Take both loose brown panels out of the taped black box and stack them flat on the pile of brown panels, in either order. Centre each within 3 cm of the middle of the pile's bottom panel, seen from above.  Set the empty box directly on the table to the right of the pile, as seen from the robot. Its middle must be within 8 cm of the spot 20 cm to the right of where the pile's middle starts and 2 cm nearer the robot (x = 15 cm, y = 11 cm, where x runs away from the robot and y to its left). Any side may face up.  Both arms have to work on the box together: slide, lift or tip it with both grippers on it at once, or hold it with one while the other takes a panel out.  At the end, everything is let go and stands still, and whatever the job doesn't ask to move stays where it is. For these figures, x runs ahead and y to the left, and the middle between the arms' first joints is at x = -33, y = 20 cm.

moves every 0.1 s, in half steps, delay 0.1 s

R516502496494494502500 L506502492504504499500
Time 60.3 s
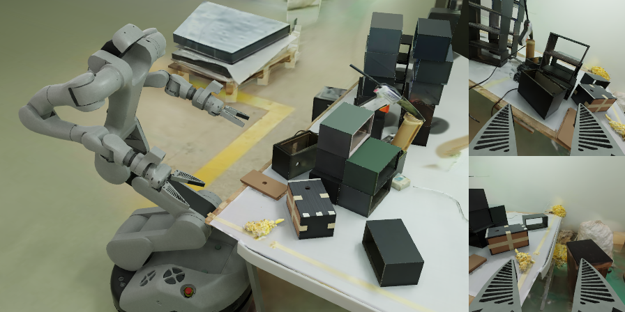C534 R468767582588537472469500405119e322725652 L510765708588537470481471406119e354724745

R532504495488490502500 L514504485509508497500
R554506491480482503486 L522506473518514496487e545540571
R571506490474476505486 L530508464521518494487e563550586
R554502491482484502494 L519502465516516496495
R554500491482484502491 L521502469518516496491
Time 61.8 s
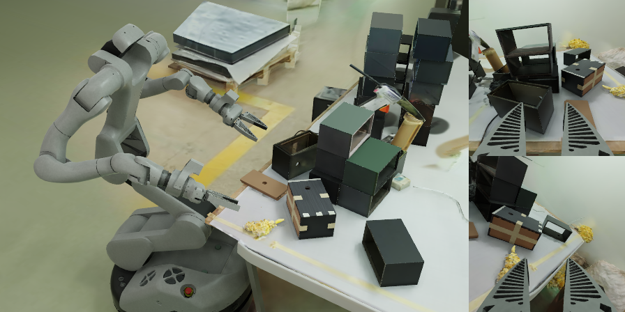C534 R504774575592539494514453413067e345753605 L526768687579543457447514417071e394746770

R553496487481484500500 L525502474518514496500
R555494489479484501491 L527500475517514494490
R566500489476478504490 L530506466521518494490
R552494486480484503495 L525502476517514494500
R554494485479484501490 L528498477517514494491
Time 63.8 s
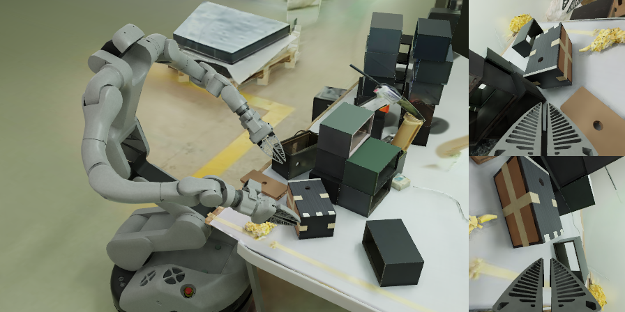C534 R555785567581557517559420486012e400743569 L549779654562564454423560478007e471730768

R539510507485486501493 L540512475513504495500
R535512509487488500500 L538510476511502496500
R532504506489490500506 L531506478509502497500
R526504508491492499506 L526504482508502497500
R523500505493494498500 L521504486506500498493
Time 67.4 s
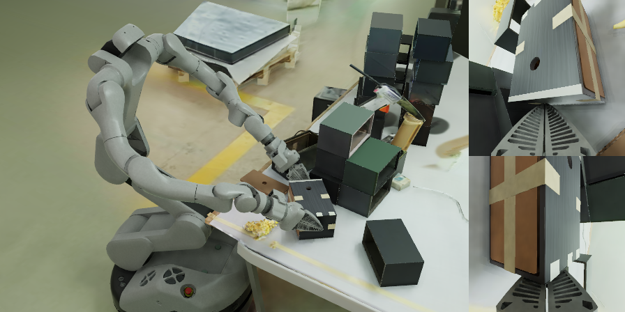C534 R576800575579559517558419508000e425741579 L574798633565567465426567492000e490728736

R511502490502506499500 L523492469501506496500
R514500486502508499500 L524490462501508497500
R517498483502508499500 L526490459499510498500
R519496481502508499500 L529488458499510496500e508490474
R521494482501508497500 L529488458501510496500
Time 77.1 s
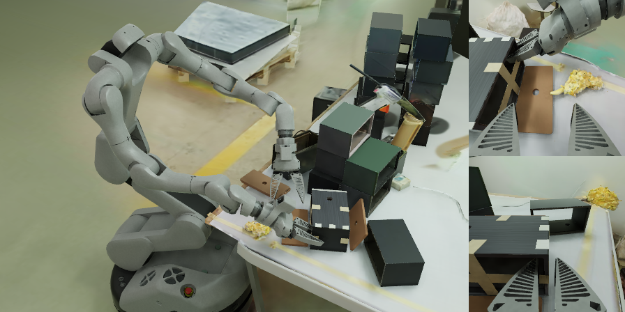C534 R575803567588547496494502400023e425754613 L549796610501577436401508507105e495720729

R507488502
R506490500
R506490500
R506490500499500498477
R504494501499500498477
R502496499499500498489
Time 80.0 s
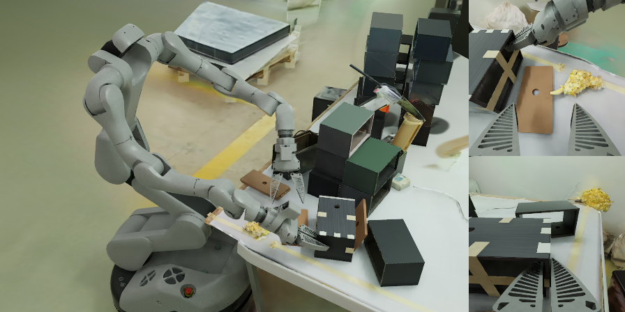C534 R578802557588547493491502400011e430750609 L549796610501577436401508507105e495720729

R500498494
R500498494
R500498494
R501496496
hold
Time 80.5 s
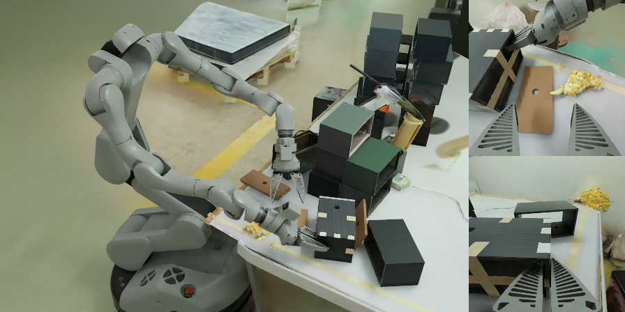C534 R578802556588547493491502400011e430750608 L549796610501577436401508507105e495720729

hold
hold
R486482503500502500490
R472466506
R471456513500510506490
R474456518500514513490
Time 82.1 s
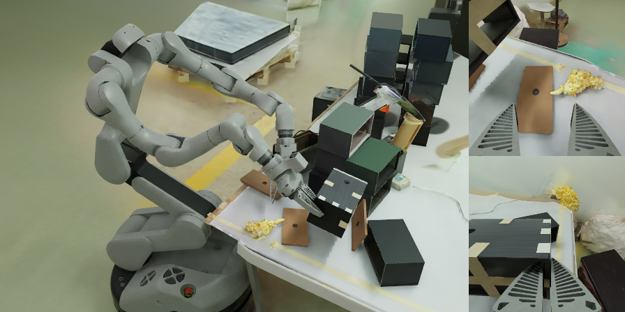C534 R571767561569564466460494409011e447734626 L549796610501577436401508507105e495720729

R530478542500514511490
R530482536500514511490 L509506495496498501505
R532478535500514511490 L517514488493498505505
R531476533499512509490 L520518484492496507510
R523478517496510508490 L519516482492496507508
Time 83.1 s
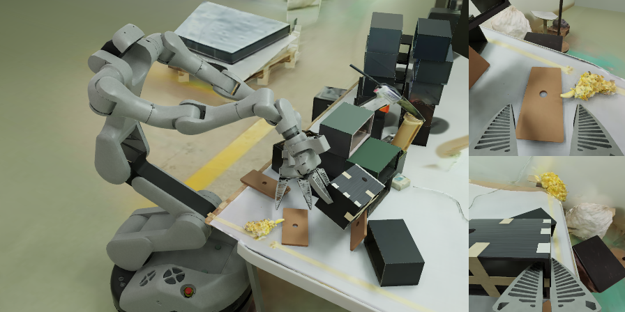C534 R580763571552572454445487417011e461705631 L555801606499572430400502504117e496719722

R510492509499504503490 L506504492497498503500
R509492507499504503490 L507504491
R510492509499504503490 L508504493497500503500
R506492506 L506502494
R504492505 L502500495
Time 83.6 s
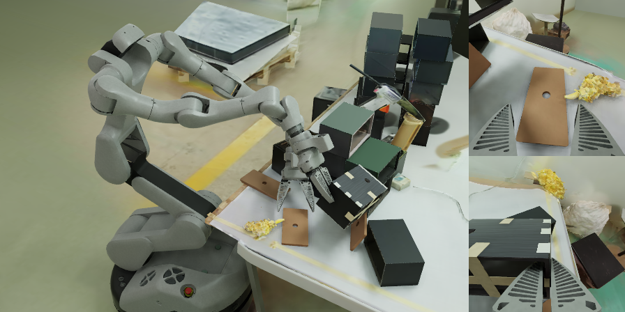C534 R582762572548573452443486419011e462698629 L557803605498570429400500503119e496718719

R501496502 L498498494
hold
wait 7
R506508500 L500512500
R511518500 L500524500
R501516497 L500528500
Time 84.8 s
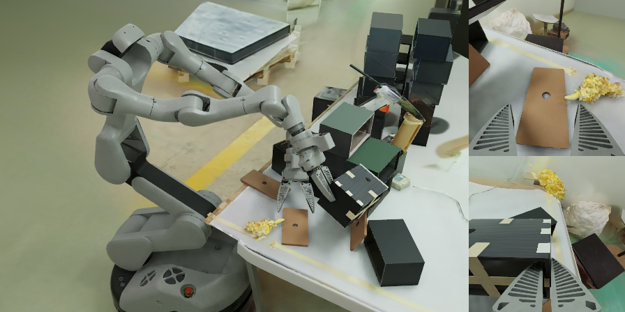C534 R583764573548573452443485419011e463698629 L556805605497570429400499503119e496717716

R491510499 L503526501
R481510500 L503520501
R475518507 L504514501
R472516506 L504508501499500498460
R472516506 L505504502499500498460
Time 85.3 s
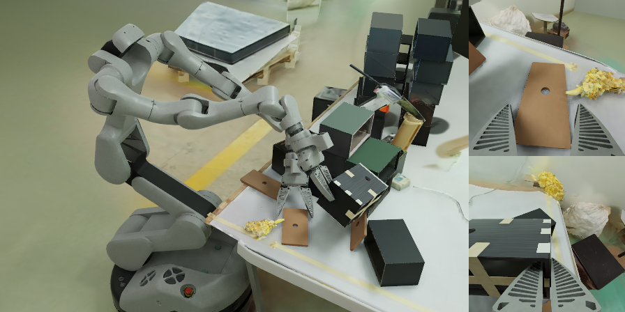C534 R581762573550572452442486420011e461702631 L556809604497569428400499503101e496718714

R470514504 L503502503501498497460
R470514504 L501504504502498499460
R468516505 L503506508502500499460
R466516506 L505504507500500500460
R468516505 L505486507
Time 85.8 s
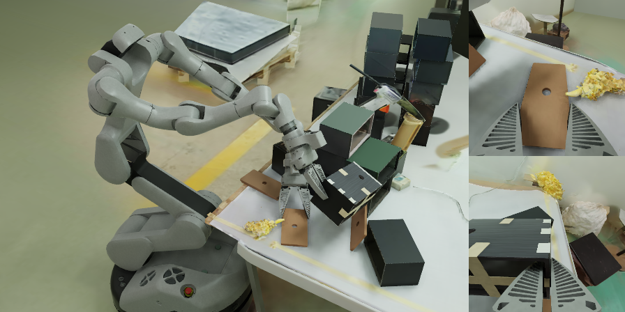C534 R575761574550572452442486420011e459710633 L556808604497569428400500504092e495718715

R472516504 L504474505
R476516504 L503470503
R482516502 L501484504
R484516504 L499486504
R484514504 L499484503
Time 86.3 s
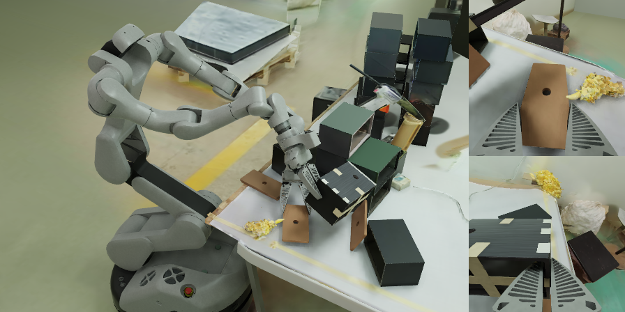C534 R571761574549572452442486420011e457714634 L557803605498569428400500503092e496718717

R486514503 L498484501
R486514503 L500486500
R486512503 L501486502
R486512503 L501486502
R486514503 L501484502
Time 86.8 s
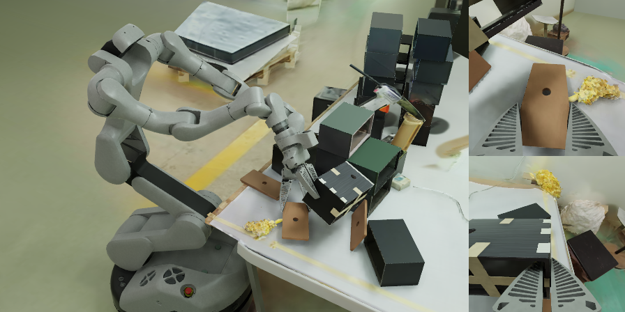C534 R569761575549572452442486420011e456716634 L557800605498570428400500503092e496718719

R488514502 L500486500
R490514501 L500492500
R492514503 L501496502
R494514502 L501496502
R494512502 L500496500
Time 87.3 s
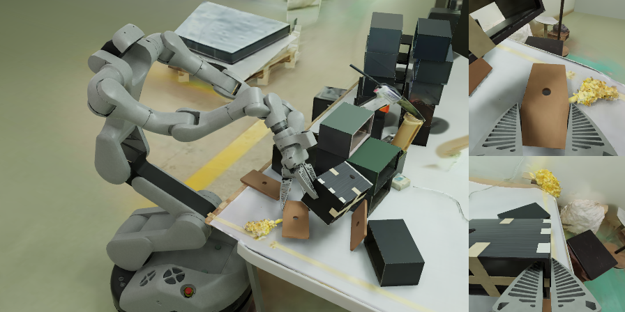C534 R568761575549572452442486420011e455717635 L557799605498569428400500503080e496718720

R494512502 L500500500500500500460
R494510502 L501500502500500500460
R496506501 L500500500500500500461
R500500500 L500500500500500500478
R500500500
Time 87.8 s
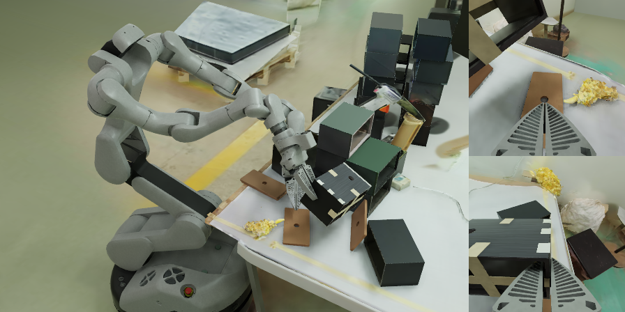C534 R568763575549573452442485420011e456716634 L557799605498569428400500503000e496717720

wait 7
R514490497 L500500500500500500514
R528480496 L500500500500500500508
R550472491 L502502499500500500509
R561472487
R560478483 L500500500500500500508
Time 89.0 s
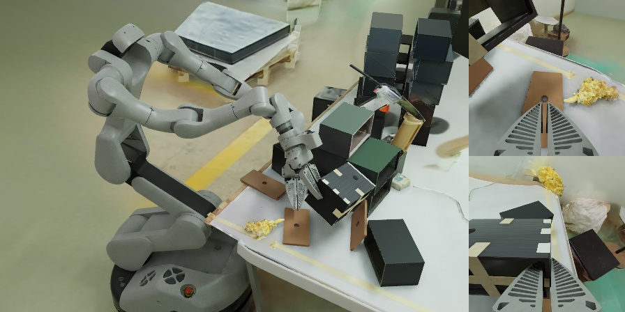C534 R575763576548574453443485419011e459709631 L557799605498569428400500503010e496717720

R556482480 L500500500500500500507
R545494482 L503502501500500500510
R532498482 L503502501500500500507
R517502488 L502500499500500500513
R509500490 L500500500500500500511
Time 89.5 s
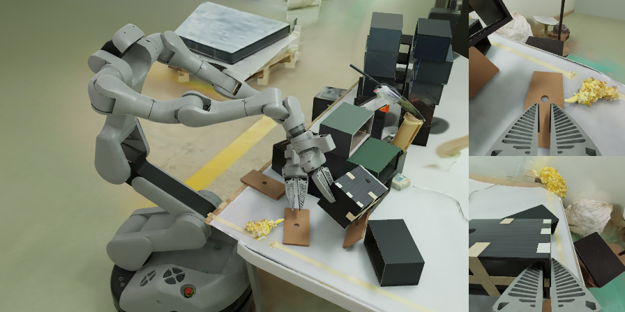C534 R583765574548574453443485419011e463698626 L557799605498569428400500503025e496717720

R502500493 L502502499500500500520
R496502495 L503504501500500500516
R489508498 L503504501500500500523
R483512500 L502502499500500500516
R483508500 L502502499502502499522
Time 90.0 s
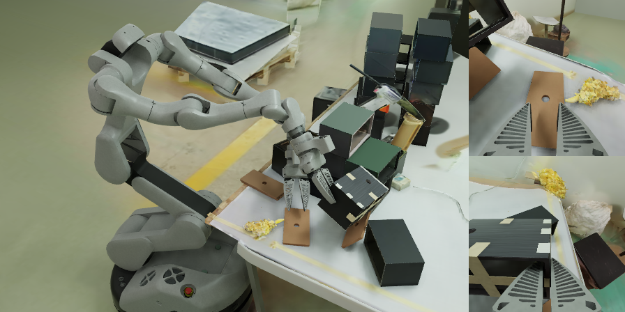C534 R582765573549573453443486419011e462702627 L558799605498569428400500503057e496717719

R482508502 L502502499502502499516
R480504503 L504502501500500500523
R478502504 L503506503500500500516
R477500502 L503506501500500500522
R477500502 L503506501502500499516
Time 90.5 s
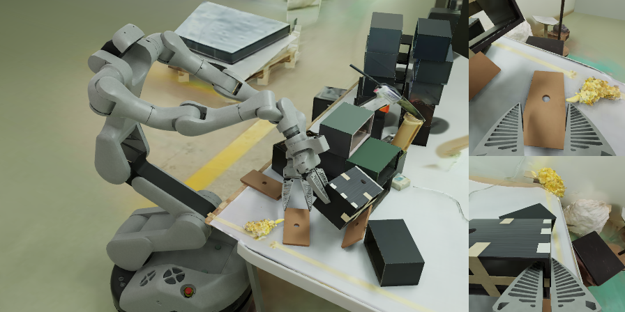C534 R578765574549573452442486419011e460709630 L558800605497569428400500503092e497716718

R476500504 L501508502502500499523
R474500505 L503512501500500500516
R475502507 L503514501500500500515
R479502506 L501510502502500499508
R482502504 L500506500
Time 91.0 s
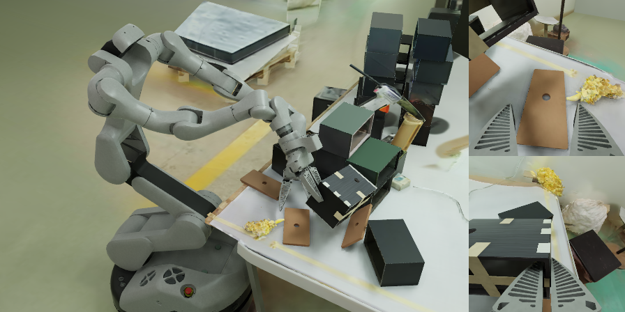C534 R572765575549573452443486419011e457715633 L558801605497569428400500503119e497716717

R490502501 L503506501
R490502501 L503506503
R488502502 L503504503
R488502502
R488502502
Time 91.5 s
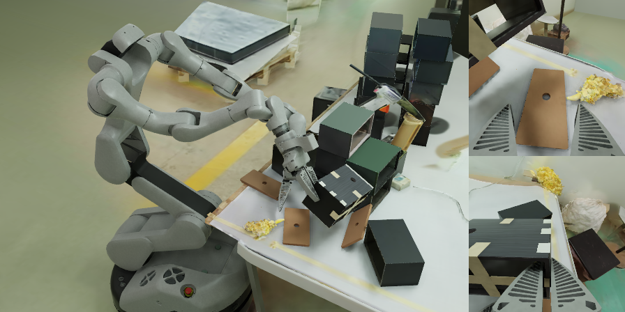C534 R569765576549573452443486419011e456717634 L558802605497570428400500503119e497716716

R489500500
R496502501
hold
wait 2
R512494498 L500510500
R524486491500502500490 L500518500
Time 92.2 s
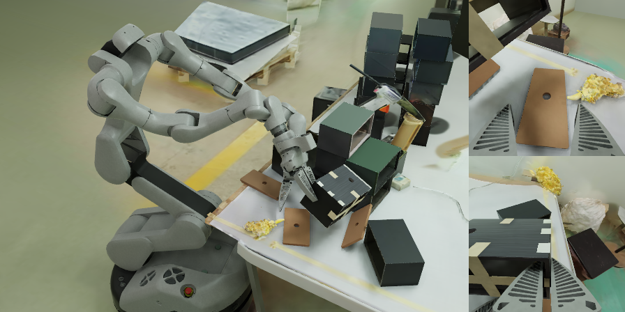C534 R568766576548574452443485419011e456716634 L558803605497570428400500503119e496716716

R541476483501506496490 L499524498
R550474480500508494490 L499524498
R552482479500508494490 L499518498
R550486480500508494490 L500512500
R532496482499506496490 L500510500
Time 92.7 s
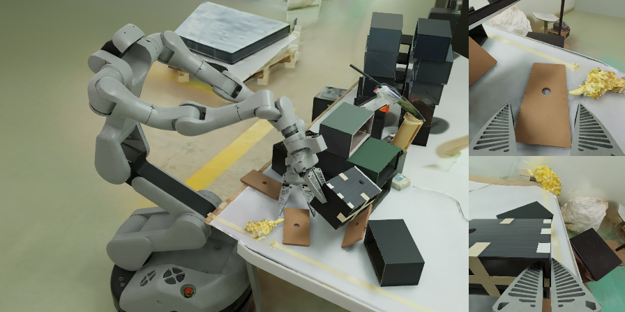C534 R578766574547574451439487422011e460707631 L558808605497570428400500503119e496716712

R516500486 L500510500
R509498490 L501506497500500500460
R507490491 L501502497500500500460
R507484491 L499498498500500500460
R506484492 L498500501500500500460
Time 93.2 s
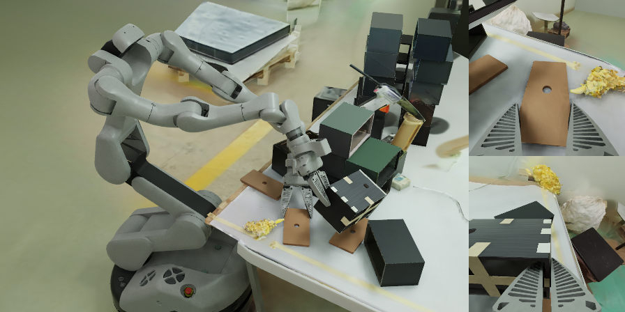C534 R580768573546573450438487423011e462703629 L558809604497570428400500504094e496715710

R506486492 L499504503500500500460
R506488492 L499506504501500502460
R504490494 L501504504501498502460
R501494497 L501504504e499504504
R501502497 L506502504
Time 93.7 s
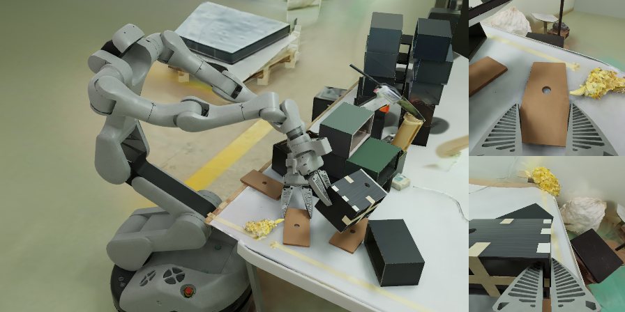C534 R580767572547573450437487423011e462703629 L558808604497569428400500504093e496714709

R502510499 L511500502
R500516500 L518494502
R500500500 L500500500500500500490
R500500500 L500500500500500500460
L492508501500500500460
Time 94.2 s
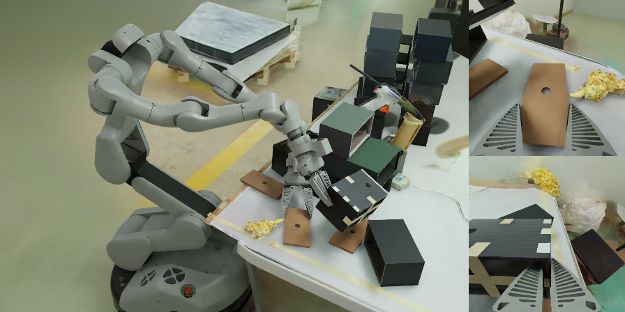C534 R581767572547572450437487423011e462703629 L558807604497569427400500505087e496714709

L492508503500500500460
L482516504503498501460
L486514507503498501460e495524527
L480518505503498501471e494530532
L486516507
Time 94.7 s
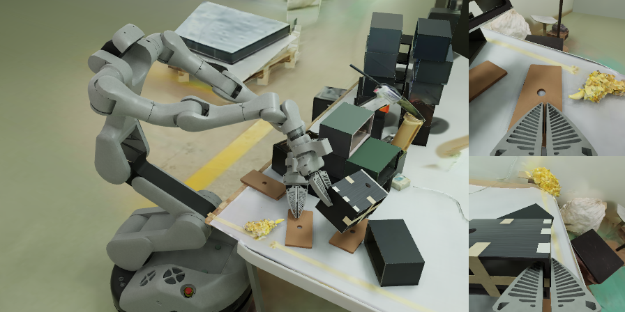C534 R581767572547573450437487423011e462702629 L557807603498568427400501504000e496715711

L494510506
L494510506
L494510506
L494506506501500502514
L494502506501500502509
L496498506501500504527
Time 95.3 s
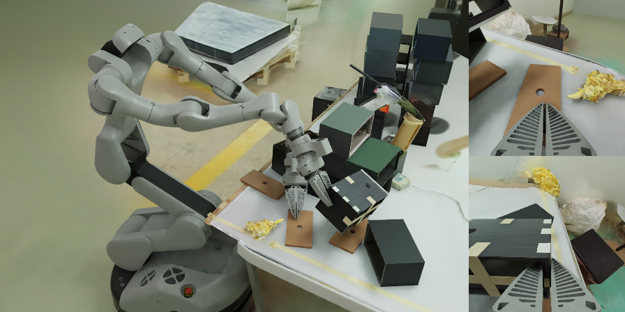C534 R581767572547573450437487423011e462702629 L557807603498568427400501504008e496717713

L498494505501498504521
L501494504501498502536
L505496502501496502526
L509496501501494502537
L509496501501494502526
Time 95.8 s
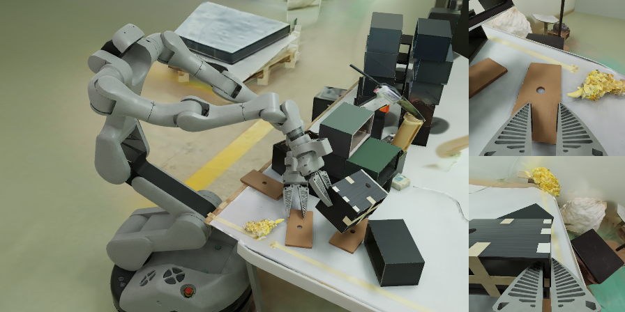C534 R581767572547573450437487423011e462702629 L558807605498570428400500502061e496717714

L509496501501496502537
L509496501501496502526
L510494499500496500534
L510494499500496500523
L506508498498496501515
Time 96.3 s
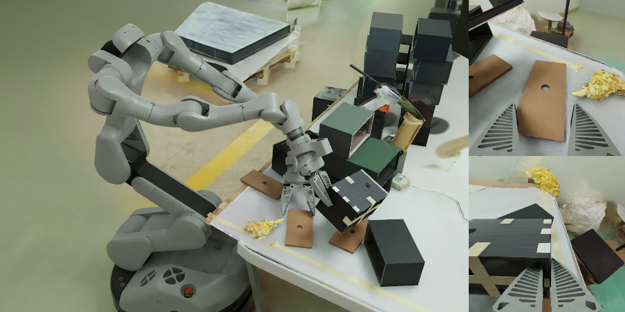C534 R581767572547573450437487423011e462702629 L560807605500571429400499499115e496716714

L503520497498498501505
L498520494
L497512492
L500500500500500500500
L500500500
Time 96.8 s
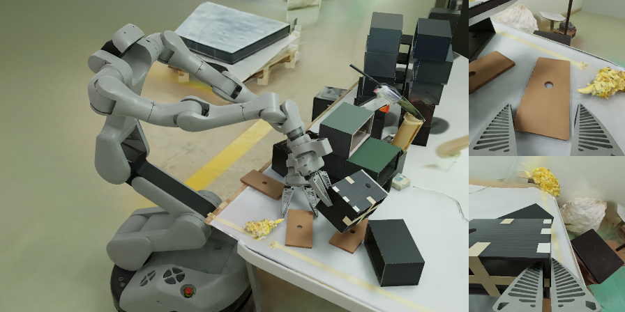C534 R581767572547573450437487423011e462702629 L561810605501570429400499498119e496716712

L501494504
L502492499
L500496500e500504506
hold
L495498498
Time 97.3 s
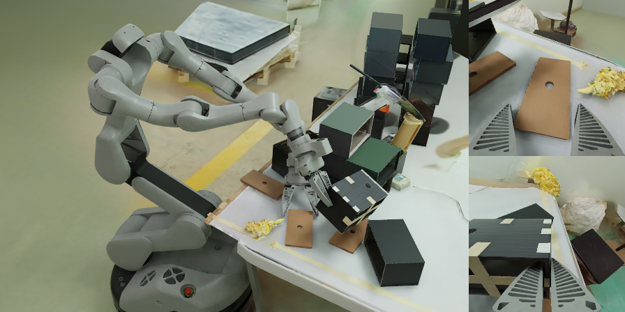C534 R581767572547573450437487423011e462702629 L561809606502571429400499497119e496716712

L497498497
hold
hold
L499494496
L499496498
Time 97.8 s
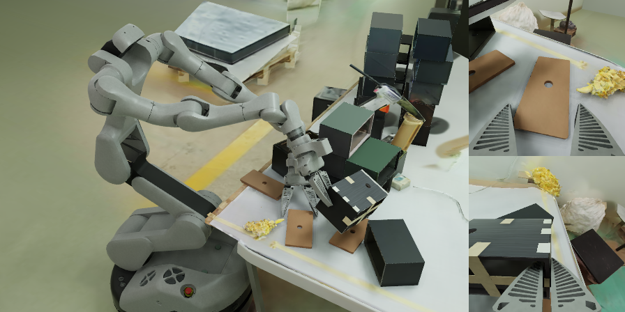C534 R581767572547573450437487423011e462702629 L561809605501570429400499498119e496716712

hold
L501504504
hold
hold
L499498496
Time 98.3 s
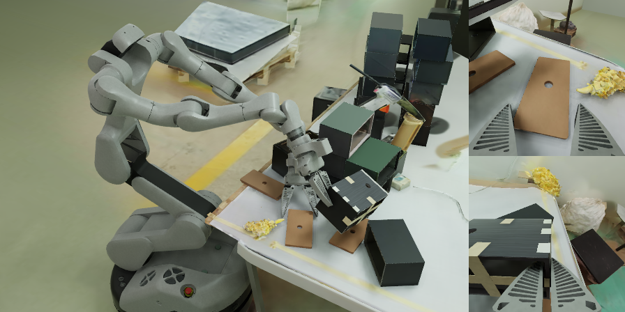C534 R581767572547573450437487423011e462702629 L561809606501571429400499497119e496716712

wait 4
L501496496497500499500
L501494491
L502498495
L502500495497500499492
L503498490497502499492
L504500492
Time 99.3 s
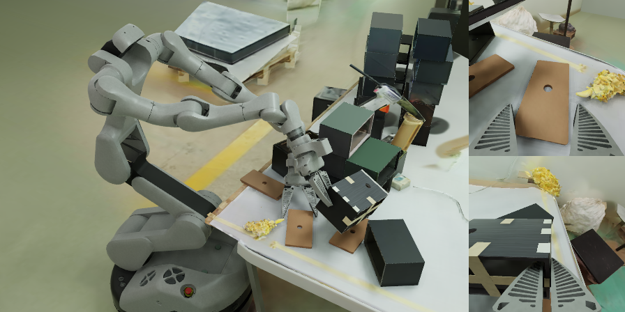C534 R581767572547573450437487423011e462702629 L561809604501569428400500498111e496716711

L502498493499500498494
L499500498500500500494e499504503
L499506504501500502491
L496506501501500502494
Le500502506
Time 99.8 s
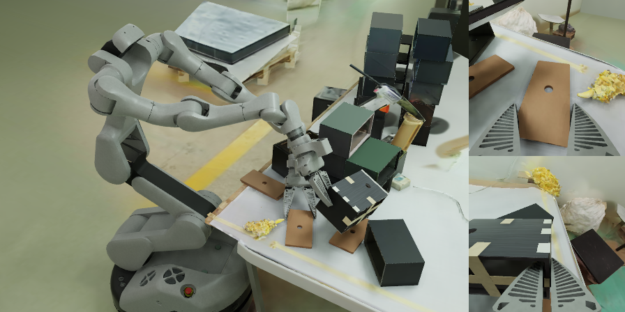C534 R581767572547573450437487423011e462702629 L561809603501569428400500499098e496715709

hold
L499506504
L496504501
L500500500500500500494
L500500500500500500494
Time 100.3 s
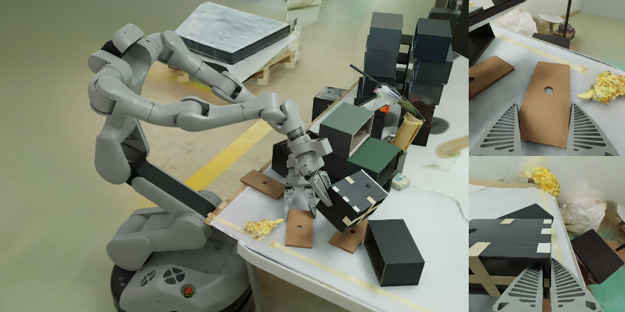C534 R581767572547573450437487423011e462702629 L561808603501569427400500498095e496715709

hold
hold
hold
hold
L500500500500500500460
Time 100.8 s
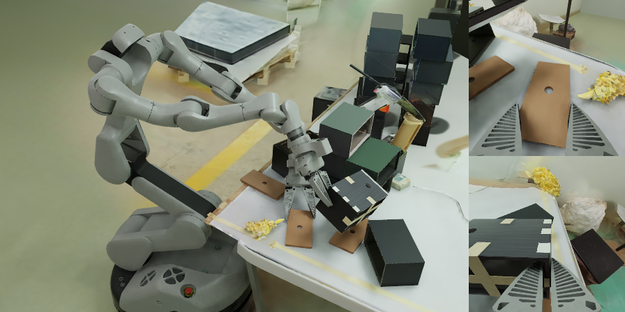C534 R581767572547573450437487423011e462702629 L561808603501569428400500498094e496715709

L500500500500500500460
L500500500500500500460
L500500500500500500460
L500500500500500500460
hold
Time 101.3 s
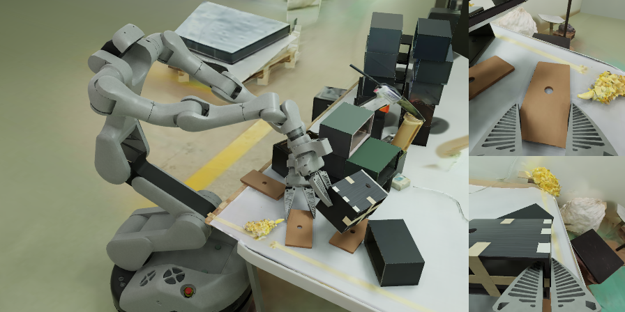C534 R581767572547573450437487423011e462702629 L561808603501569428400500498093e495717710

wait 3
L499500504500496500490
L501500508500490500490
L500508519500486500460
L500512523503486501460
L499514526503484501460
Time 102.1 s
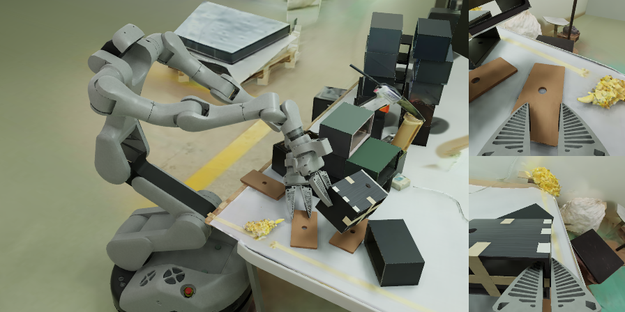C534 R581767572547573450437487423011e462702629 L561807604506568427400500492041e493723718

L503512527503484501460
L500514523503486501474
L501512521503486501500
L499510515501492502500
L498510511
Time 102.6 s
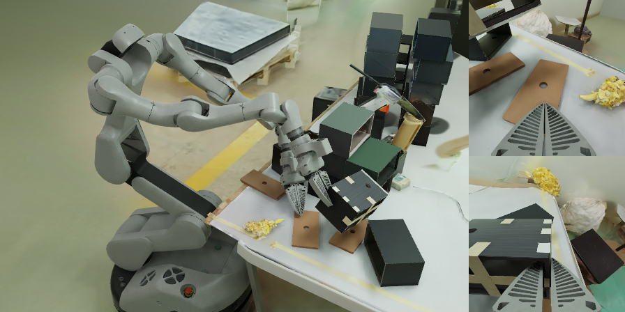C534 R581767572547573450437487423011e462702629 L561807607514568428402501481000e490729724

L499510509503498501540
L498510507503498501540
L494510506501500504540
L500500500500500500540
L500500500500500500540
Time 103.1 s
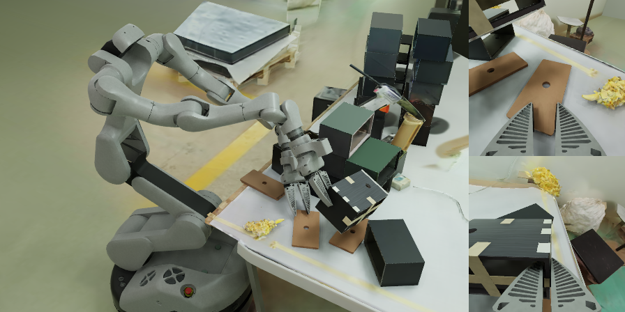C534 R581767572547573450437487423011e462702629 L563807608515568428402501480058e490730725

L498502501500500500540
L498502501500500500531
L498502501500500500518
L501500502500500500506
hold
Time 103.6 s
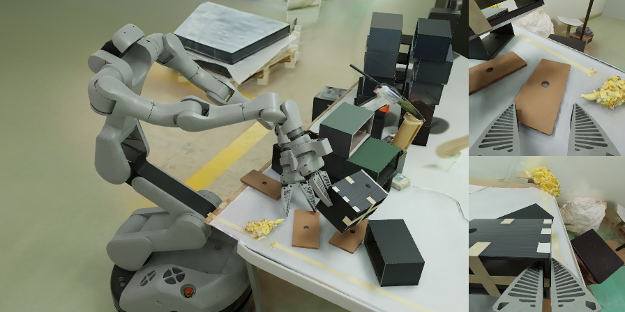C534 R581767572547573450437487423011e462702629 L562807608515568428402501480104e490730725

hold
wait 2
L502494495500500500509
L505490490500502500509
L518492472503508503512
L531494457506512504508
